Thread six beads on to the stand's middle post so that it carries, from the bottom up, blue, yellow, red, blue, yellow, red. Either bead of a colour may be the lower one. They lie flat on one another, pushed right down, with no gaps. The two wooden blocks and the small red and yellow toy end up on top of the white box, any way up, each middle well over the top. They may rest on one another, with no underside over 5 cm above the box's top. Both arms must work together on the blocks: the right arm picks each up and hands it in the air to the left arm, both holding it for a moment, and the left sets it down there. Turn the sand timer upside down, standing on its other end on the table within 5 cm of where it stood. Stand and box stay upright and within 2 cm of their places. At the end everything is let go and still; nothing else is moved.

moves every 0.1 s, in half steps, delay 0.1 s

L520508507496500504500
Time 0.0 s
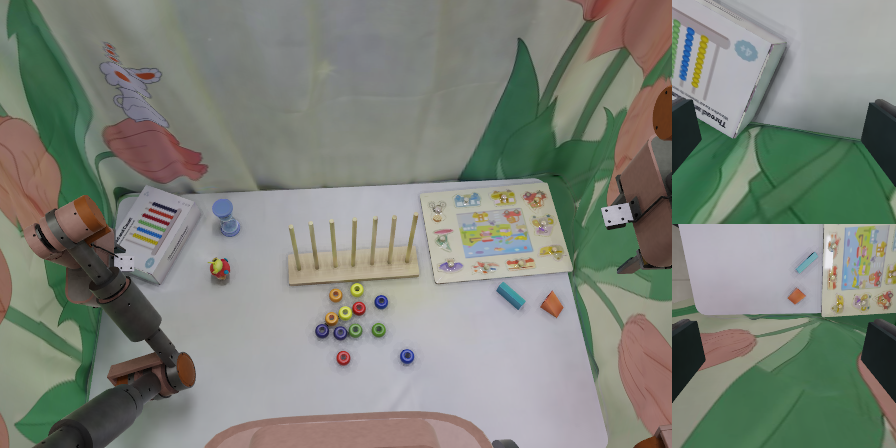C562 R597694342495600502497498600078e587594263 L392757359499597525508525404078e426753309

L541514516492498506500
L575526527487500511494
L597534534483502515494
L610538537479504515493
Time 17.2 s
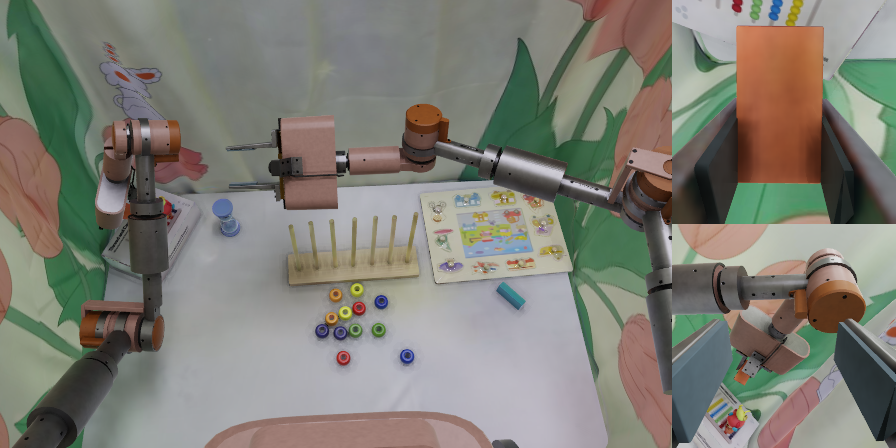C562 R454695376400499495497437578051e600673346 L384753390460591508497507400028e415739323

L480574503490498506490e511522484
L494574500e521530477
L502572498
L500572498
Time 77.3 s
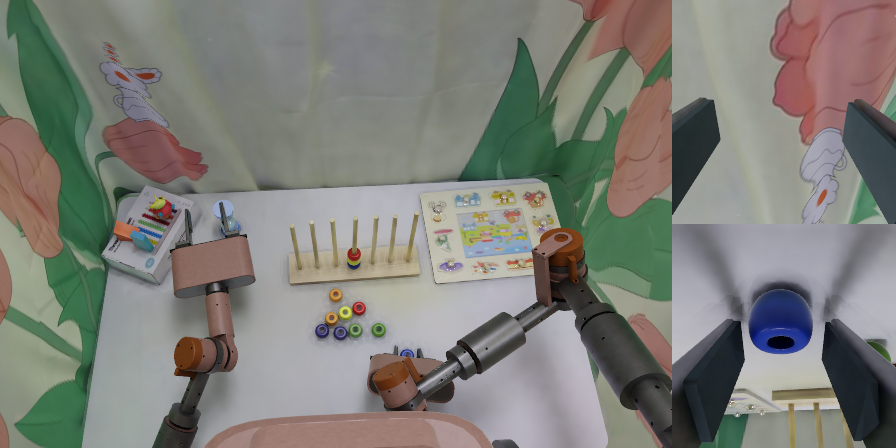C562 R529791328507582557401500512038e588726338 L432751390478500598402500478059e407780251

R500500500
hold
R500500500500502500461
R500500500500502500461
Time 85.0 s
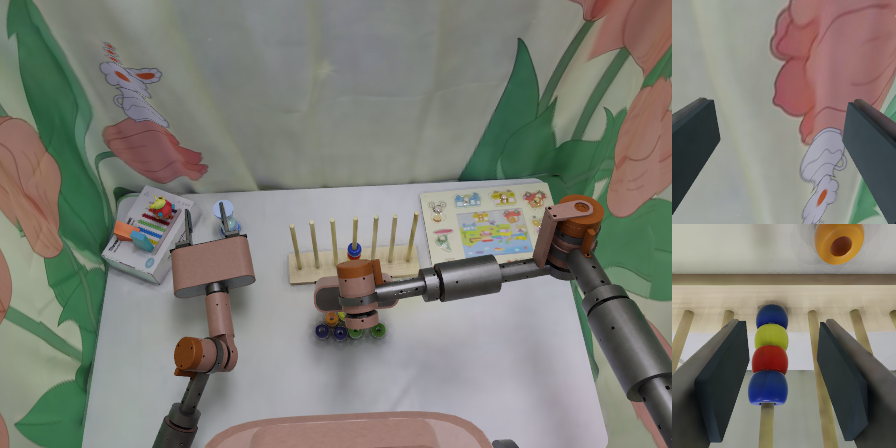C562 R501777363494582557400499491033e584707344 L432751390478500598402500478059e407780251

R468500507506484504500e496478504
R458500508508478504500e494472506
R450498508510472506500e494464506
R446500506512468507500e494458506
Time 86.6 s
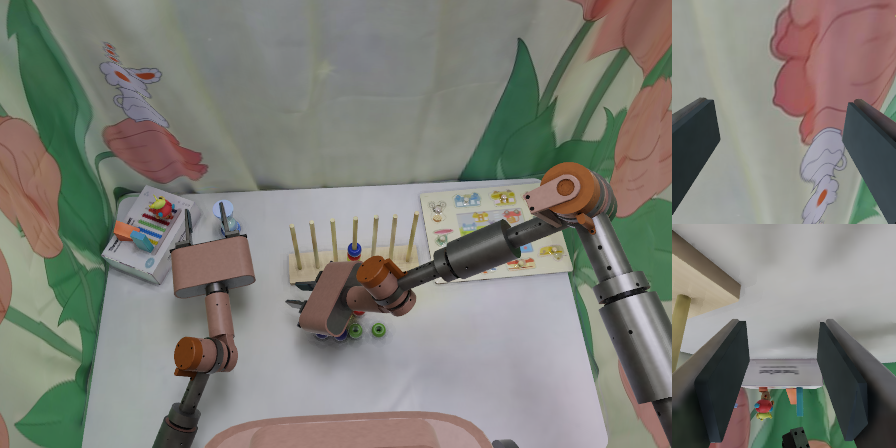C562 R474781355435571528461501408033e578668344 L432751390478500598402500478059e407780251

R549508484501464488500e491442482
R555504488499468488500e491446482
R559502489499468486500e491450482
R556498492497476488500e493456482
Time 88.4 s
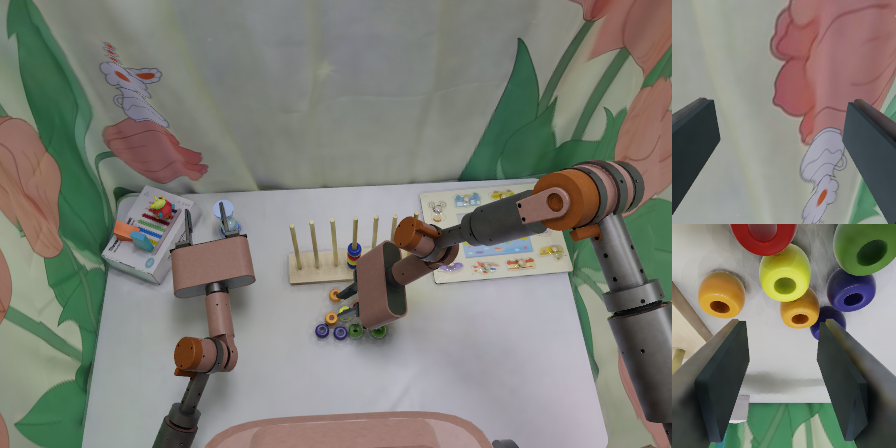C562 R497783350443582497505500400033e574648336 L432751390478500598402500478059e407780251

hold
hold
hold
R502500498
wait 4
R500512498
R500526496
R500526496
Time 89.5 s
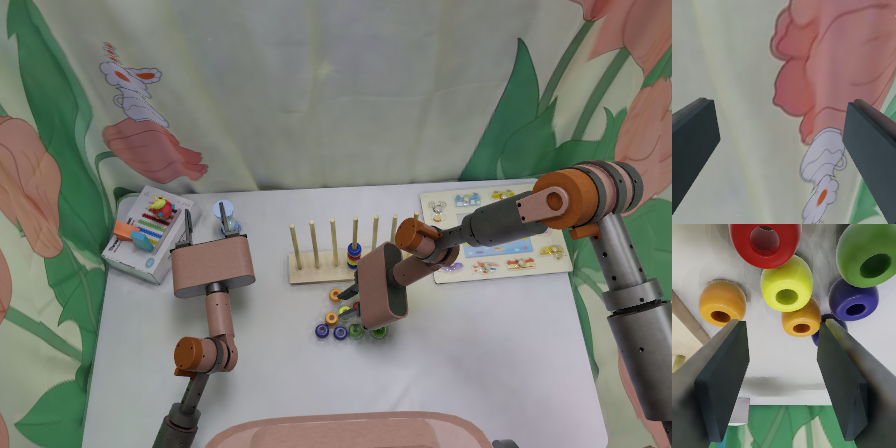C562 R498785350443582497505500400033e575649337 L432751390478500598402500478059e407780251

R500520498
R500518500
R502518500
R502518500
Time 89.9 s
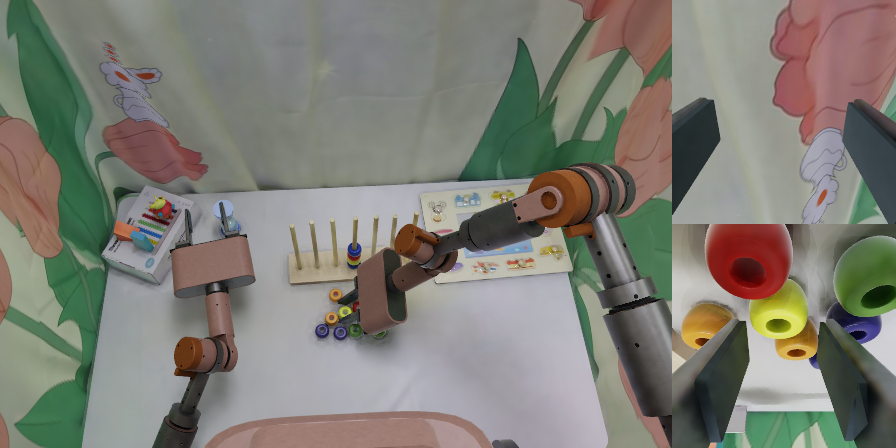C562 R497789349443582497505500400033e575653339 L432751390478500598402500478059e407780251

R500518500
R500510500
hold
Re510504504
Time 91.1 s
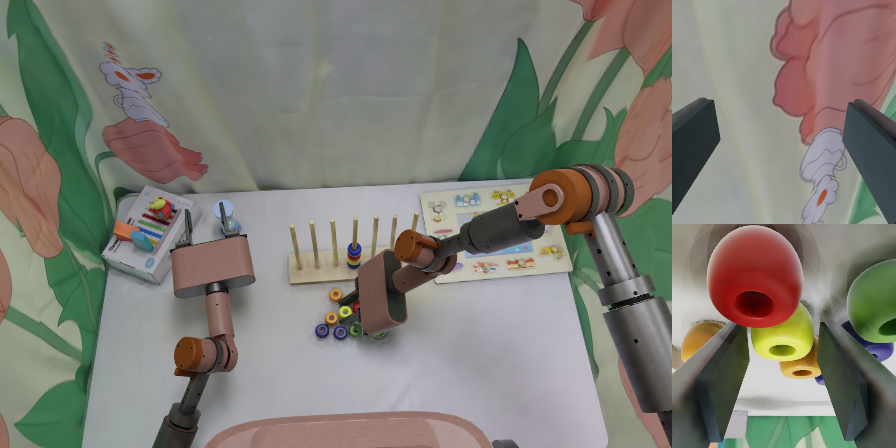C562 R498791350443582497505500400033e576656340 L432751390478500598402500478059e407780251

R500504500
R500506500
R500504500500500500466
R500500500500500500466
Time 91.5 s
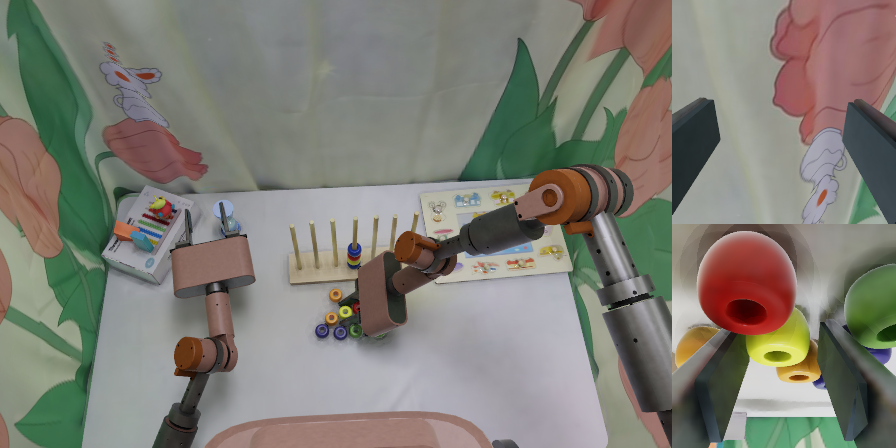C562 R498792349443582497505500400030e576657341 L432751390478500598402500478059e407780251

R500500502500500500473
R500500502500500500473
R500500500500500500473
R500476500
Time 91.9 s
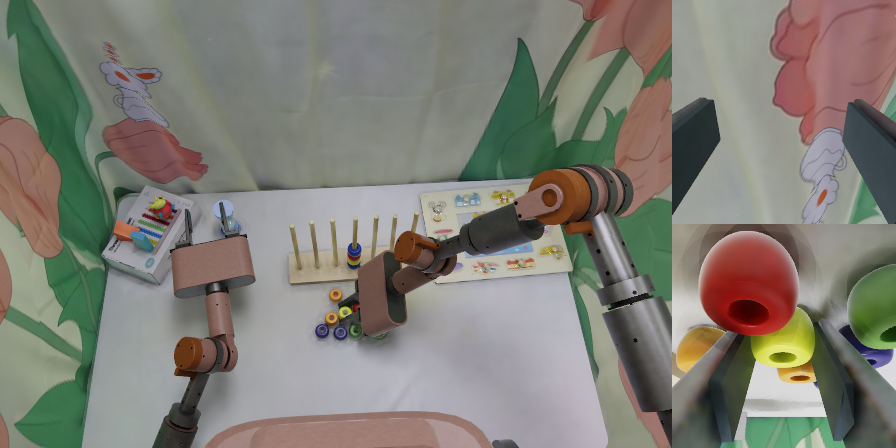C562 R498792350443582497505500400027e576656340 L432751390478500598402500478059e407780251

R500452500
R500444504
R502448506502504500490
R504450510500520500490
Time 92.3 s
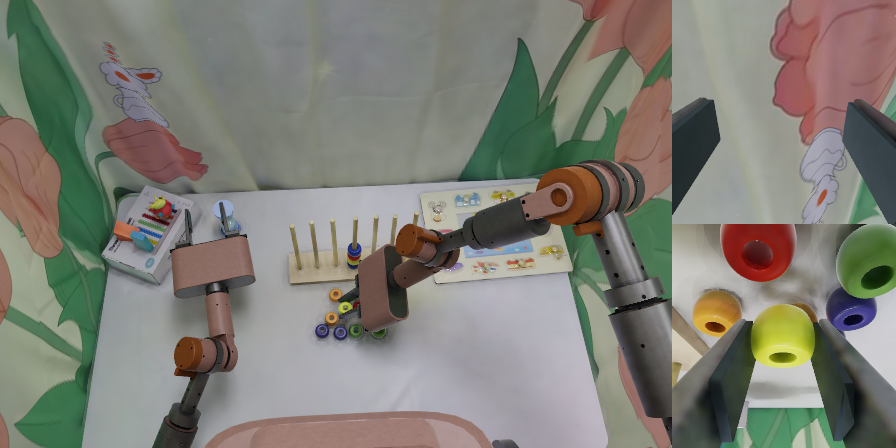C562 R498784350443582497505500400027e576649338 L432751390478500598402500478059e407780251

R505452512500534500490
R509440518502548500490
R513430523500558500490
R513424525500560500490
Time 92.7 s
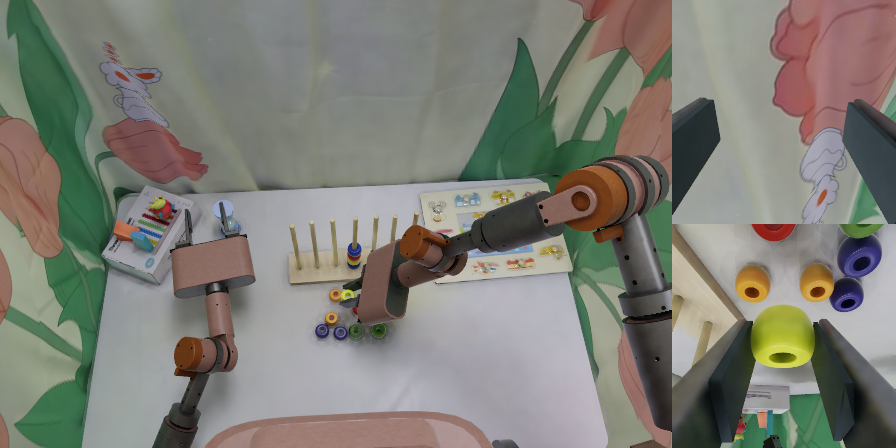C562 R500773353445582513475499403027e576638331 L432751390478500598402500478059e407780251

R513424525502560500490
R513424525502562500490
R513424525502562498490
R513424525500562500490
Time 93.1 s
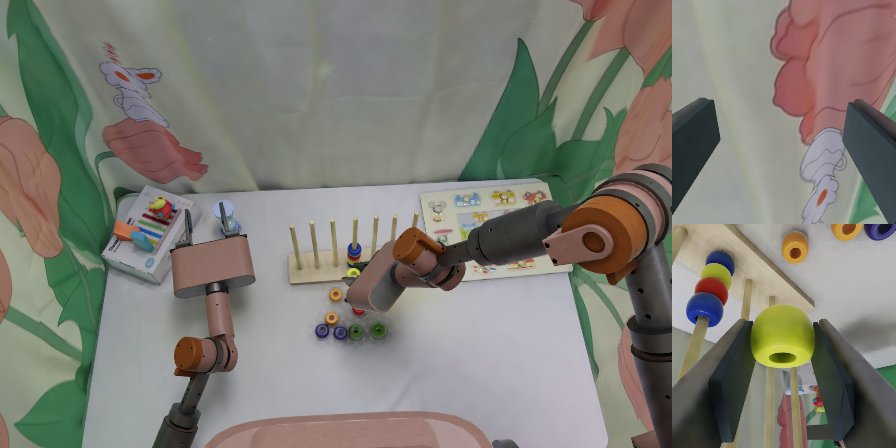C562 R503758358457582536435500424027e571623318 L432751390478500598402500478059e407780251

R513424525500564502490e510466464
R513422527500564500490e513476477
R511422523500564502490
R505434520500556502490
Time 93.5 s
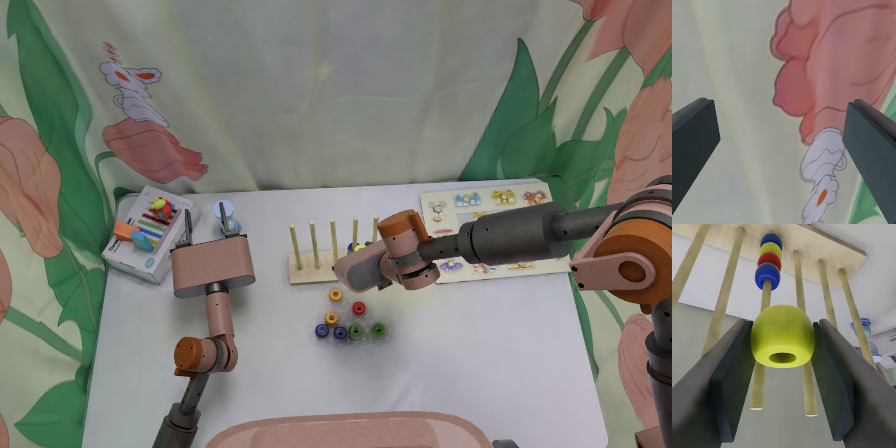C562 R506743363478583552408500461027e571617311 L432751390478500598402500478059e407780251

R503446520500548500490e502508508
R501464518500532500490e513518529
R495478516500518502490
R489490532500508502490
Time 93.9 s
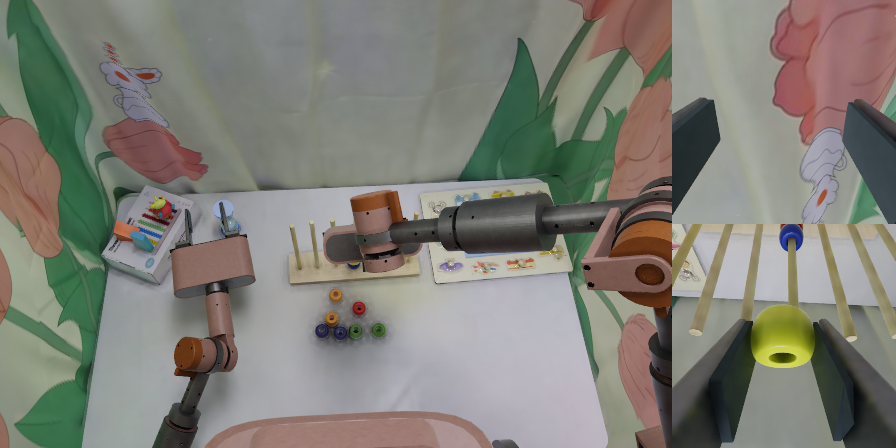C562 R507732368495582557400500490027e571617311 L432751390478500598402500478059e407780251

R482496545e518540553
R484512537e521550561
R487524525
R494516510
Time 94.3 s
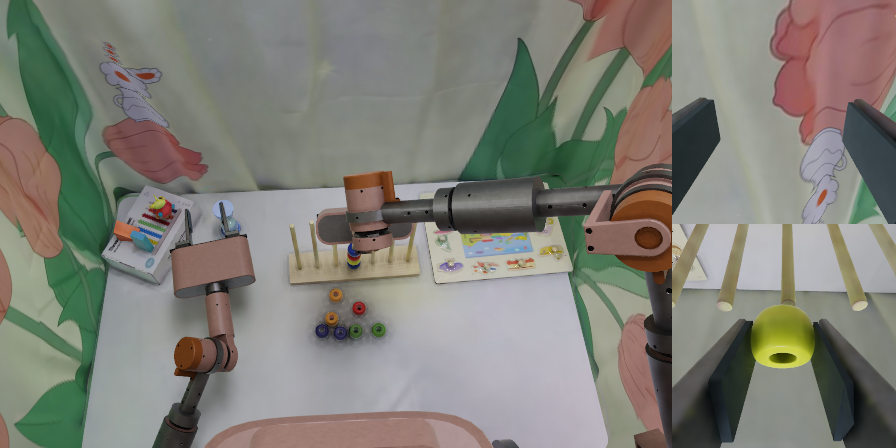C562 R504734375495582557400499493027e573624319 L432751390478500598402500478059e407780251

R498506502e503512512
Re506508508
hold
hold
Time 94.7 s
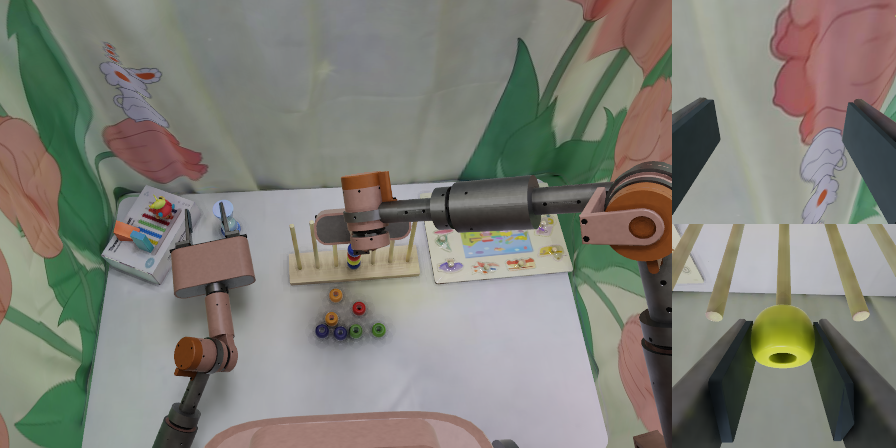C562 R504734376495582557400500492027e574626321 L432751390478500598402500478059e407780251

hold
R500504506
R499510512
R498510510e515530531
R500508508e520534535
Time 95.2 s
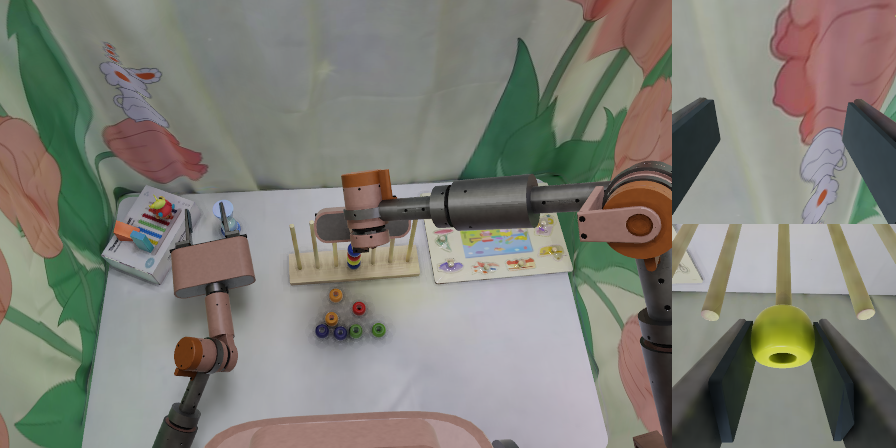C562 R504735377496582557400500493027e574627322 L432751390478500598402500478059e407780251

R496510502
R498510500
R500512500e513528523
R500514500e517536529
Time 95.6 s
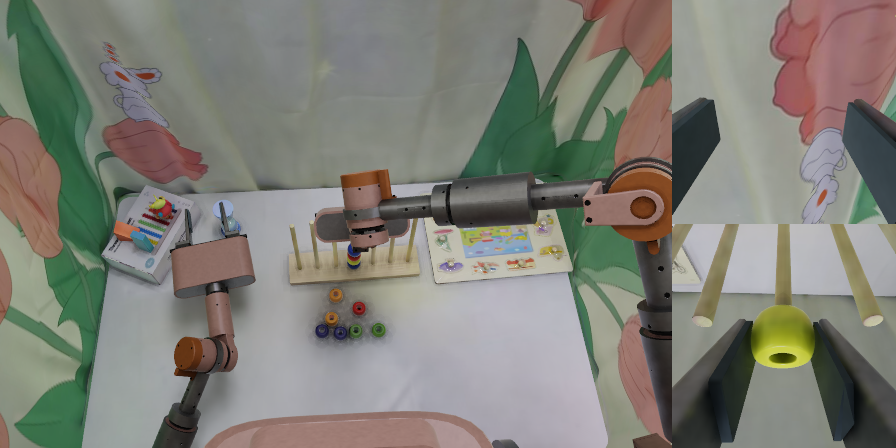C562 R504737378495582557400500492027e576632327 L432751390478500598402500478059e407780251

R500510498
R498504498
hold
hold
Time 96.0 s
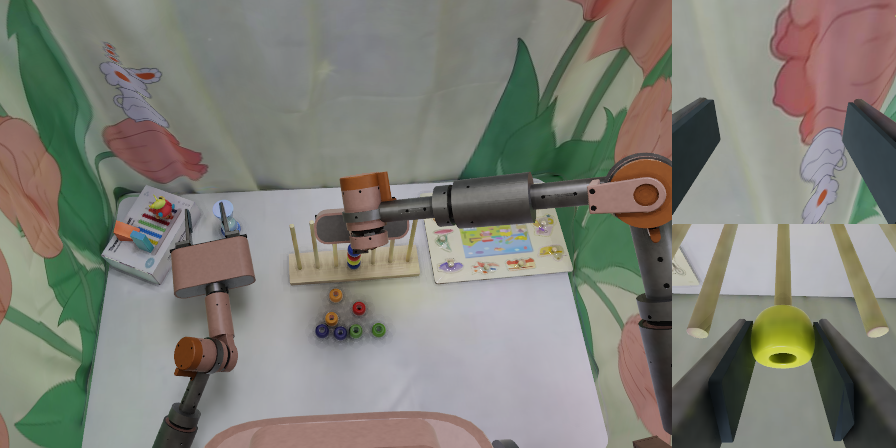C562 R504738378495582557400499492027e577637330 L432751390478500598402500478059e407780251

R500518500
R500538500
R500562500e495552532
R500578500e496570540
R498586496
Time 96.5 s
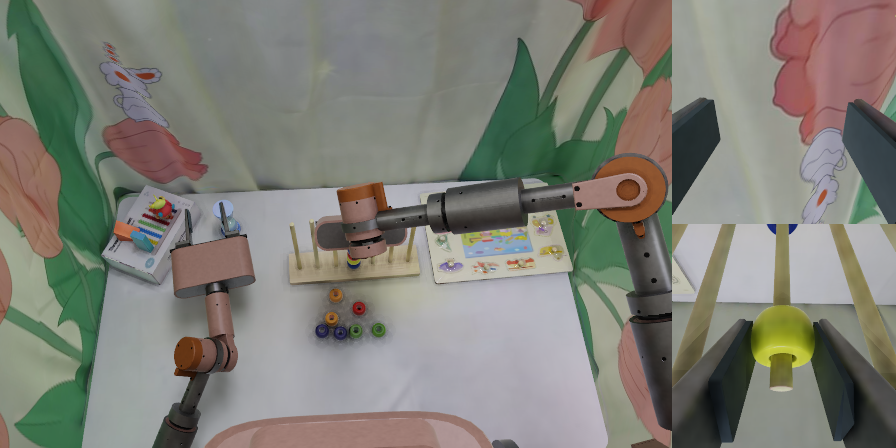C562 R504747379495582557400499493027e576642333 L432751390478500598402500478059e407780251

R498584498
R498576498e495572530
R500568500e505578530
R498550498
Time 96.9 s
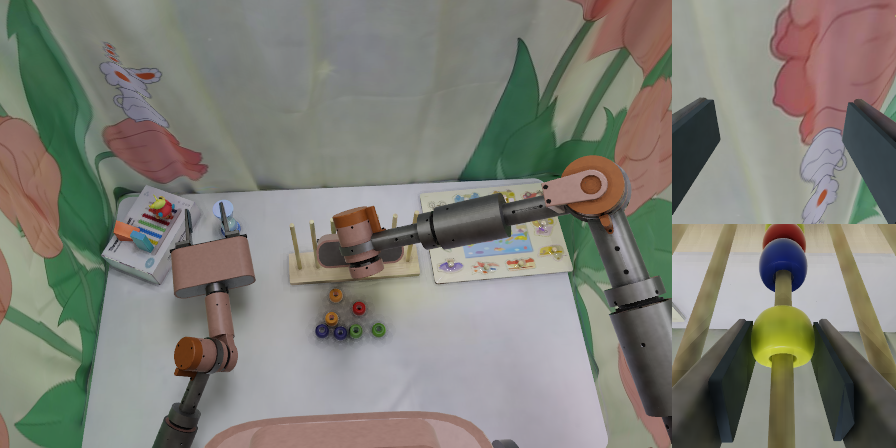C562 R503763378495582557400500492027e575655339 L432751390478500598402500478059e407780251

R498534498
R500516500500500500514e508532510
R500506500500500500506e512524509
hold
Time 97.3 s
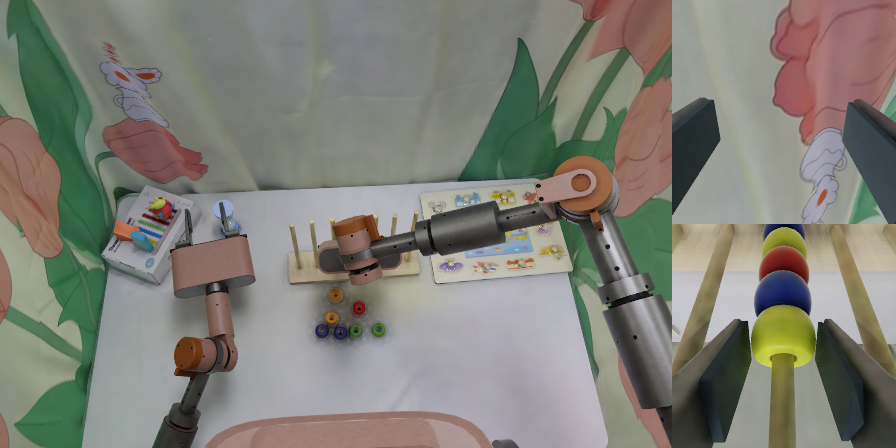C562 R503769379495582557400499493034e575662342 L432751390478500598402500478059e407780251

hold
hold
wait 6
R501500480
R504500460
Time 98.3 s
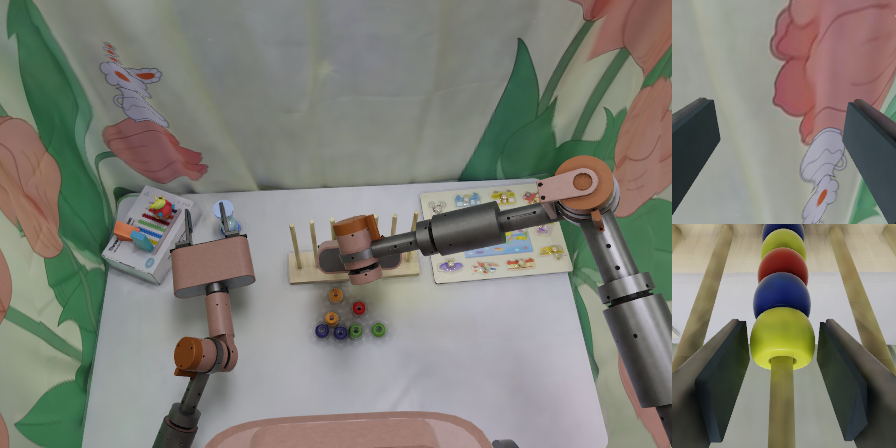C562 R503769378495582557400499493033e576664342 L432751390478500598402500478059e407780251

R504508446e504524506
R505518442e504540510
R505542434498502500505
R509560430500502500505
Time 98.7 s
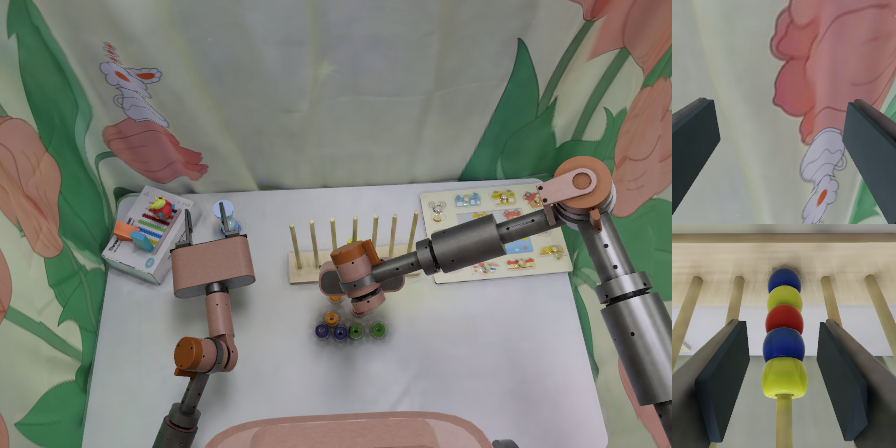C562 R505773366496582557400499495036e575670343 L432751390478500598402500478059e407780251

R507562434500500500505e486574507
R506558444e496586508
R504554464
R501550482
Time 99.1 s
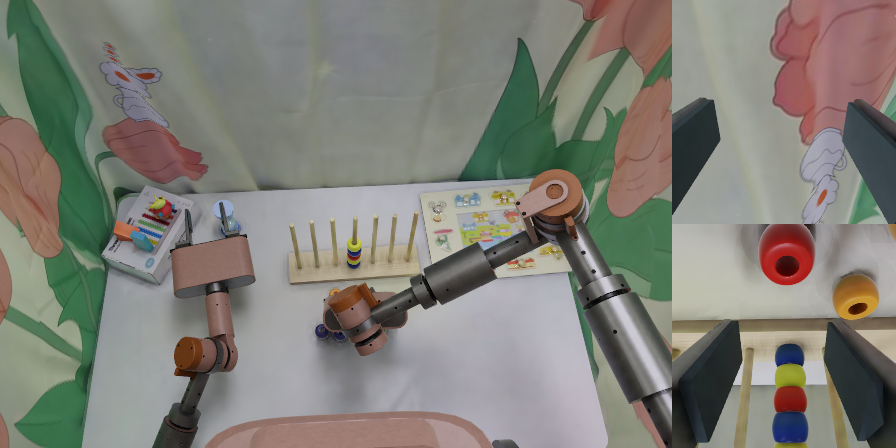C562 R506783356496582557400499495041e573681344 L432751390478500598402500478059e407780251

R500542494e508566502
R500538498e518572503
R502524498
R502508498
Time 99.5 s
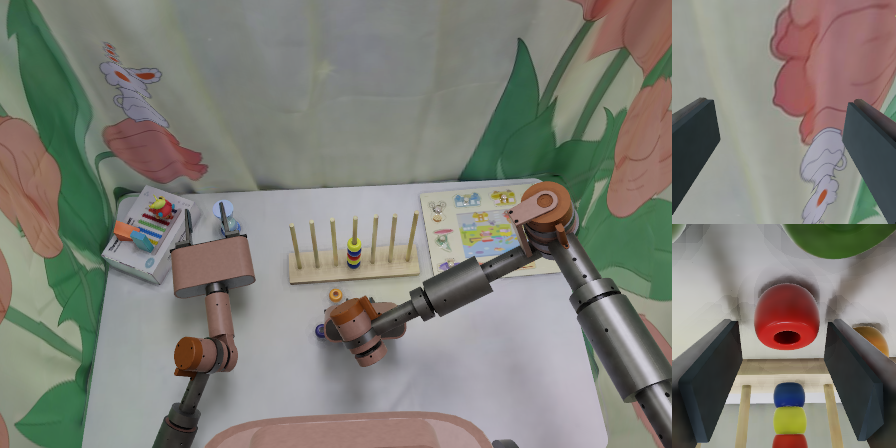C562 R506792354496582557400499494041e574692345 L432751390478500598402500478059e407780251

hold
hold
R500500500500502500460
R500500500500502500460
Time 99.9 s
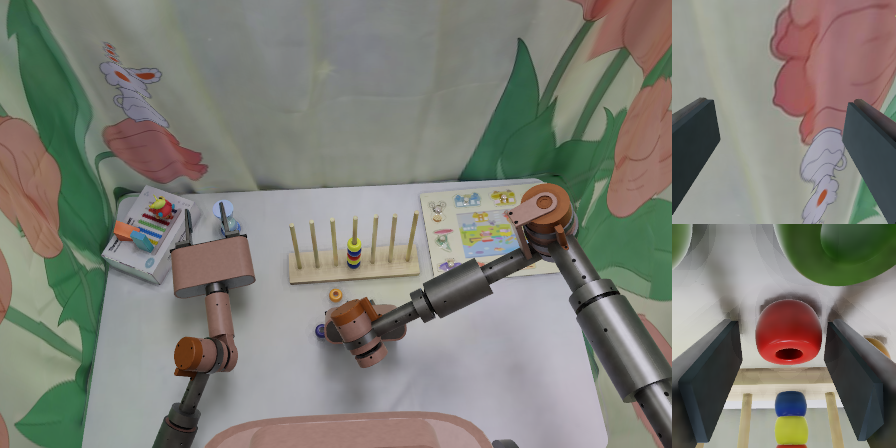C562 R506792354496582556400499495034e574693345 L432751390478500598402500478059e407780251

R500500500500500500473
R500500500500500500473
R500500500500500500473
R500476500
R500454500
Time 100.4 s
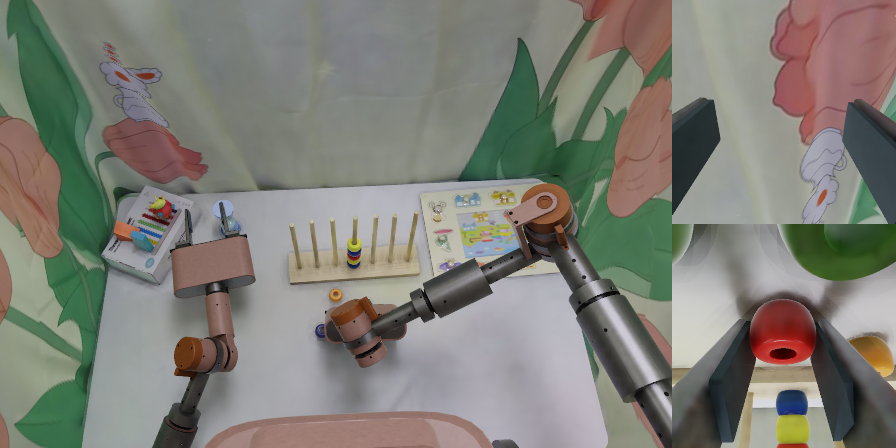C562 R506791354497582557400499495027e575693345 L432751390478500598402500478059e407780251

R500420510e524470507
R501396516e534460508
R501382526
R501378532
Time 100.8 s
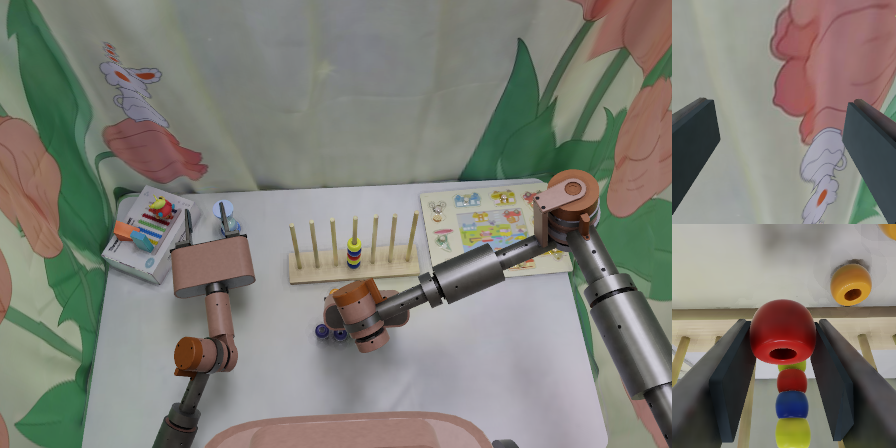C562 R507775356497583556400500495027e579685346 L432751390478500598402500478059e407780251

R502376536500500500490
R504376536
R504378536502500502490
R502380536
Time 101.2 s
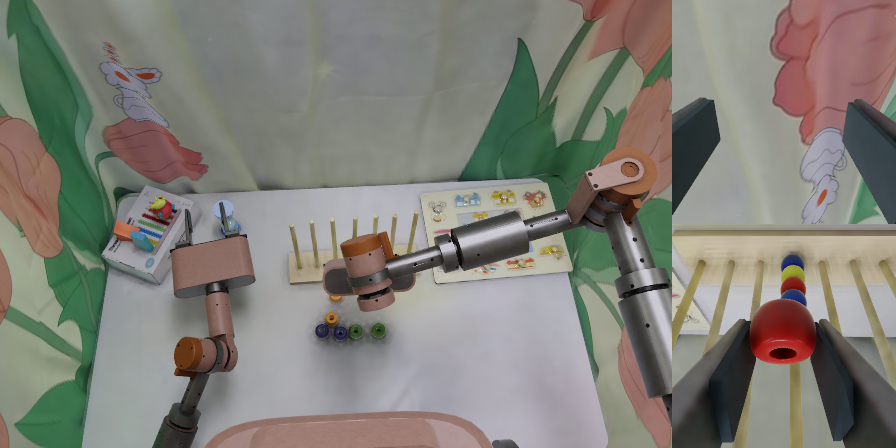C562 R507750363496583556400500493027e586670345 L432751390478500598402500478059e407780251

R498404536500500502490
R496428538
R490464542
R486490547
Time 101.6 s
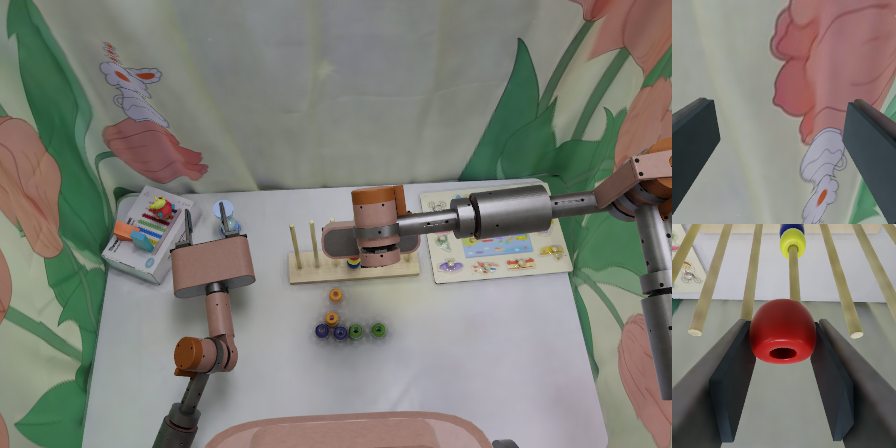C562 R507733370495582556400499493027e590661344 L432751390478500598402500478059e407780251

R486510537
R489520526
R495516512
R500506502
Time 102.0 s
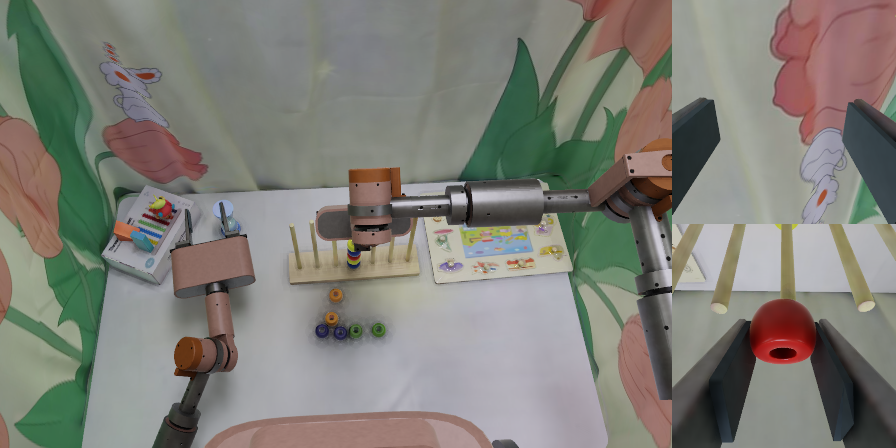C562 R505734377496582557400499494027e589663344 L432751390478500598402500478059e407780251

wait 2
R498504504
R496508508
R496508508
R498506506
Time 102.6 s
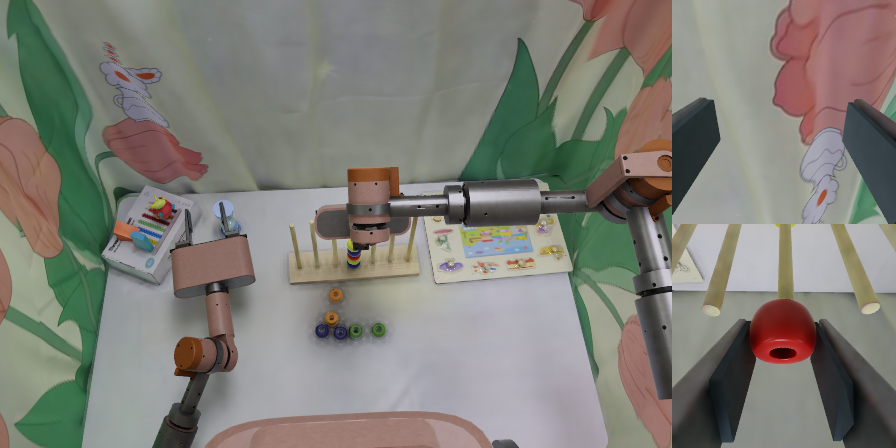C562 R504735378496582557400499494027e588664344 L432751390478500598402500478059e407780251

R498508502
R500510500
R500514500
R500514500
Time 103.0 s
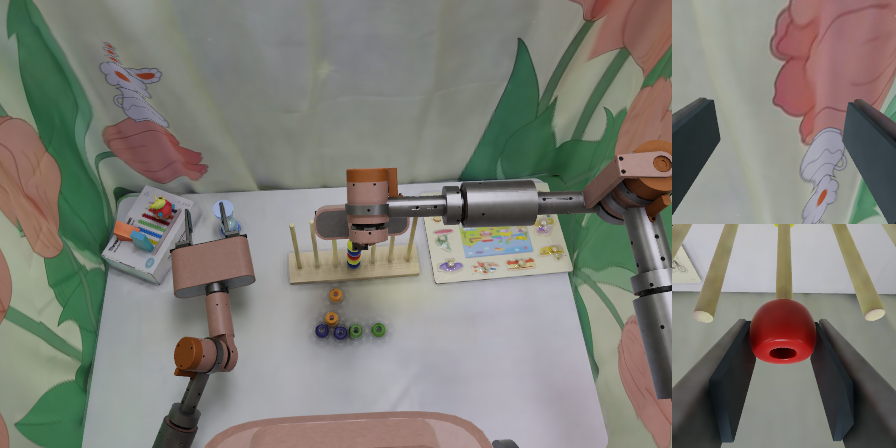C562 R504737379496582557400499493027e588665344 L432751390478500598402500478059e407780251

R500508500
Re502510502
Re502510502
hold
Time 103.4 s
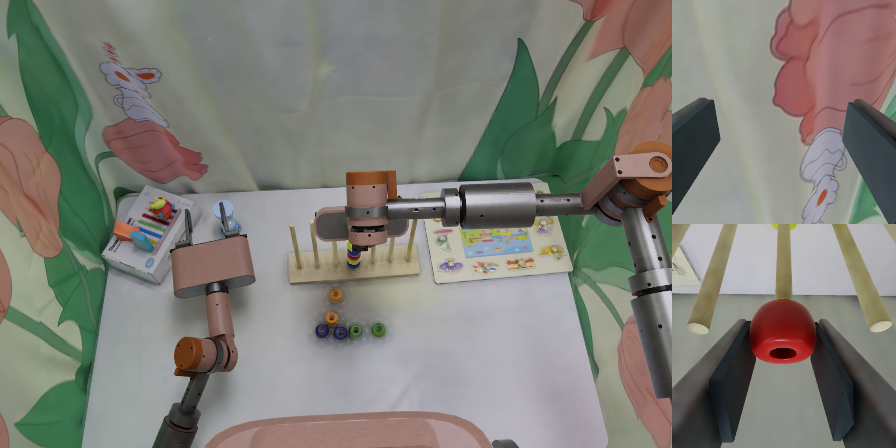C562 R504738379496582557400499494027e588666345 L432751390478500598402500478059e407780251

hold
hold
R500524500
R500546500
R500570498
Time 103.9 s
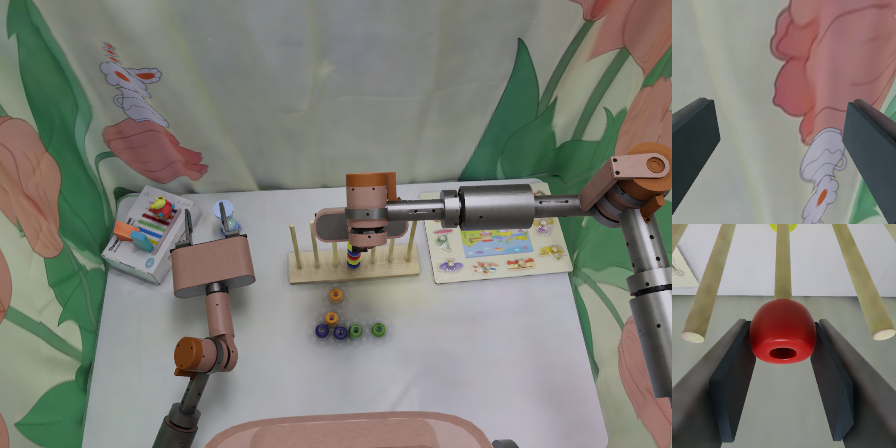C562 R504741379496582557400499494027e588668345 L432751390478500598402500478059e407780251

R500584498
R500586498
R500580500
R500558500
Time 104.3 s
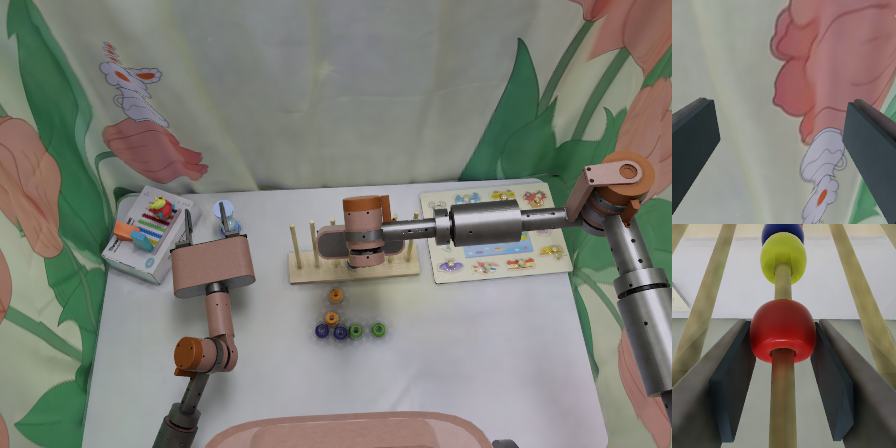C562 R503757379496582557400499493027e586677346 L432751390478500598402500478059e407780251

R500540498
R500520498500498500514
R500506500500498500506
hold
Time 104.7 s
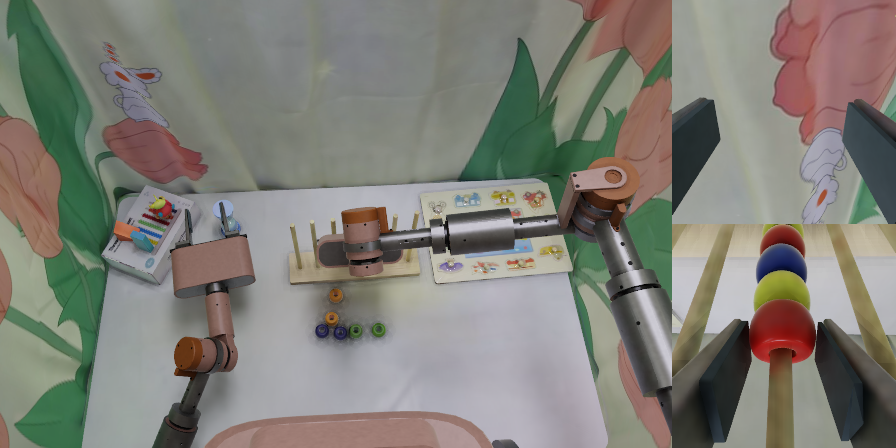C562 R503764379495582557400499493034e586681347 L432751390478500598402500478059e407780251

hold
hold
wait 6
R501500476
R502500454
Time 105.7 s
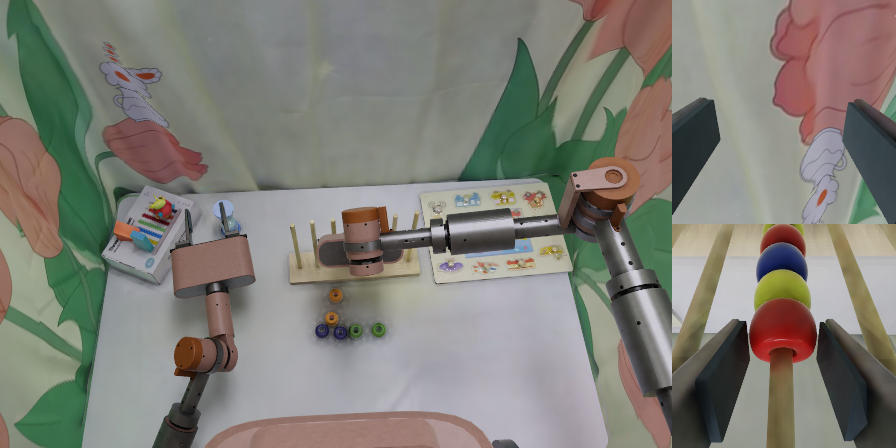C562 R504763378495582557400499493033e585681347 L432751390478500598402500478059e407780251

R503496432500500498510
R504490420500500500510
R503490432500498500510
R502492450500498498507
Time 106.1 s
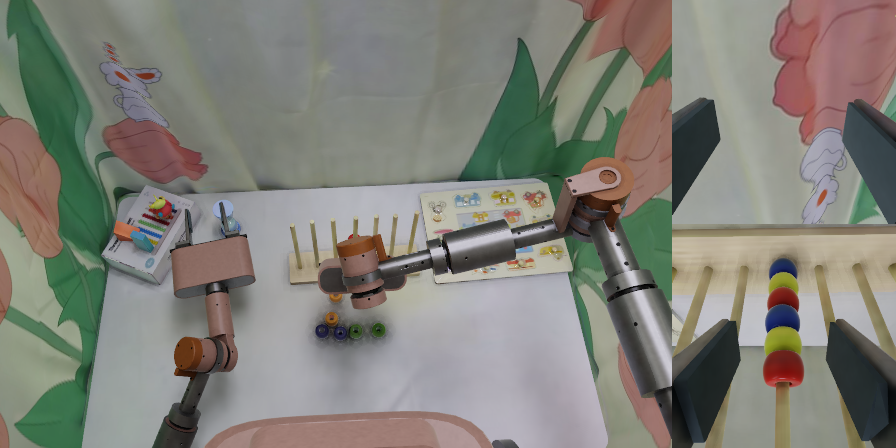C562 R505763363496583556400499493047e583681346 L432751390478500598402500478059e407780251

R501496474e496512500
R498498492e502514502
hold
hold
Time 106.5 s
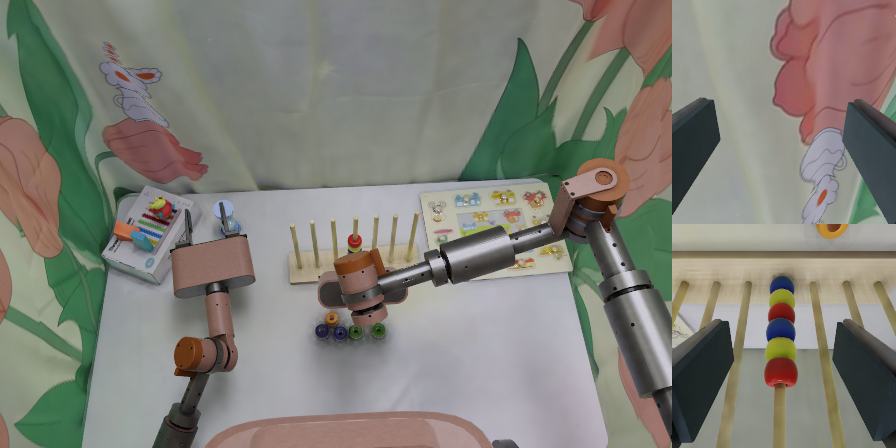C562 R504762360496582557400500493049e582681346 L432751390478500598402500478059e407780251

hold
hold
hold
hold
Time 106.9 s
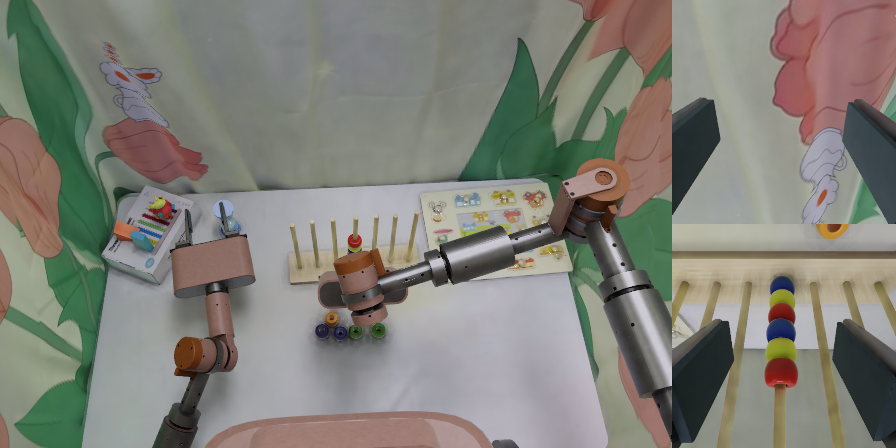C562 R504762360496582556400500493049e582681346 L432751390478500598402500478059e407780251

hold
hold
hold
hold
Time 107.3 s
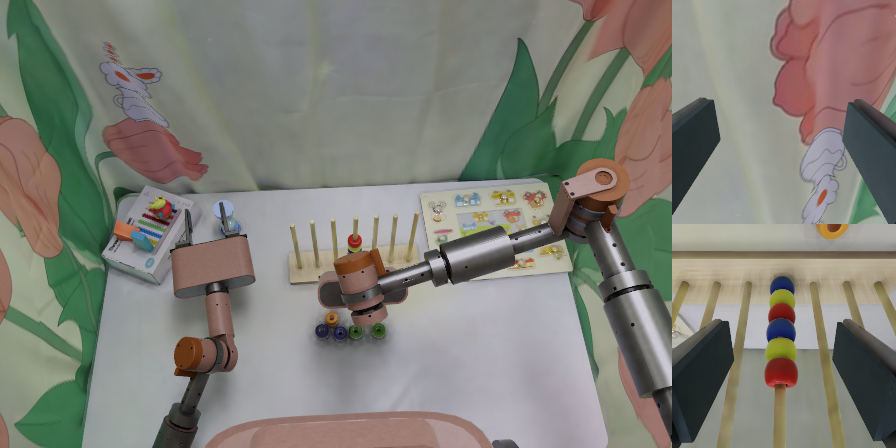C562 R504762360496582557400500493049e582681346 L432751390478500598402500478059e407780251

hold
hold
hold
hold
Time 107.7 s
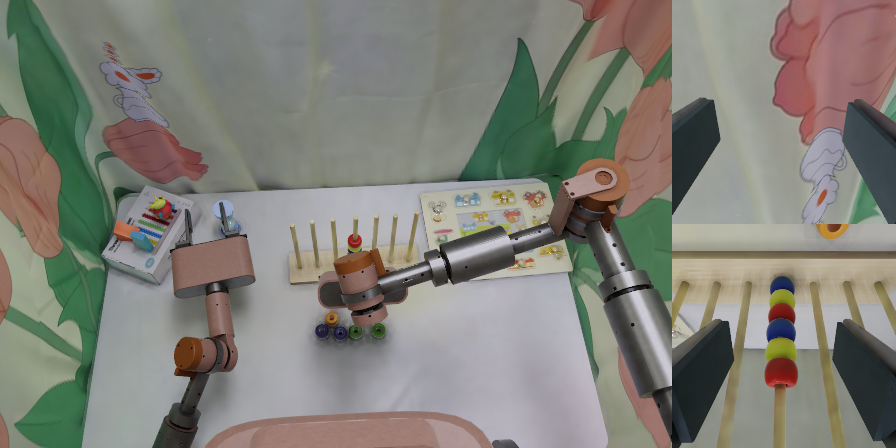C562 R504762360496582556400500493049e582681346 L432751390478500598402500478059e407780251

done
